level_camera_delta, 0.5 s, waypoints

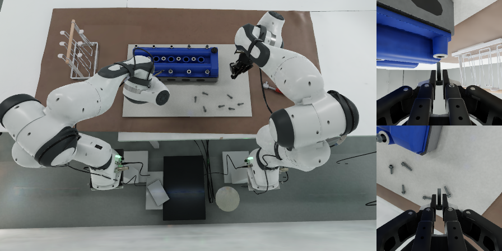R 229 1021 568, -31 92 -23, 89 37 28, 12. L -279 1017 608, -52 50 70, -80 -1 -59, 12. Camera 1149, 0 96 29, 100 0 0

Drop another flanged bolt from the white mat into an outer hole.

R413465523440553502488 L500500500500500500488
